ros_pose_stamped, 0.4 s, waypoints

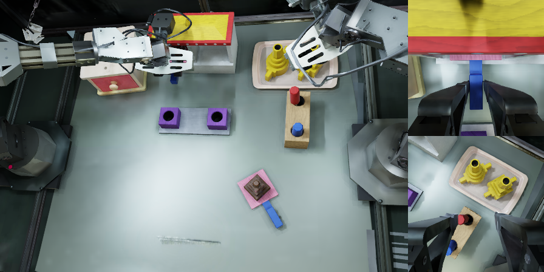R 165 -267 222, 37 22 -90, 49 -87 -1, 44. L 232 72 61, 35 -2 -94, -5 -100 1, 18. Camera -241 -192 854, 33 20 -92, 7 -98 -18
right_pose: {position: {x: 0.1649, y: -0.2666, z: 0.2217}, orientation: {x: -0.944, y: -0.245, z: -0.211, w: 0.059}}
right_gripper: {position: 0.0437}
left_pose: {position: {x: 0.2319, y: 0.0721, z: 0.0609}, orientation: {x: 0.984, y: -0.024, z: 0.177, w: 0.007}}
left_gripper: {position: 0.0179}

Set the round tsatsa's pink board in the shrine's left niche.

right_pose: {position: {x: 0.1649, y: -0.2666, z: 0.2216}, orientation: {x: -0.945, y: -0.245, z: -0.210, w: 0.059}}
right_gripper: {position: 0.0438}
left_pose: {position: {x: 0.2321, y: 0.0725, z: 0.0600}, orientation: {x: 0.984, y: -0.025, z: 0.177, w: 0.006}}
left_gripper: {position: 0.0338}
